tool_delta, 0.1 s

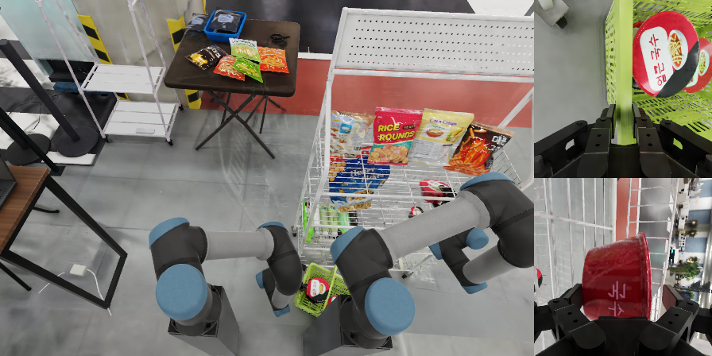R 792 1134 687, -1 41 91, -1 -91 41, 84. L 209 1661 409, 34 93 -17, 83 -38 -41, 17. Camera 1849, 2 83 56, 100 -2 0

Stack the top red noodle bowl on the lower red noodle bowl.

R501498504506500500501 L500500500500500500483
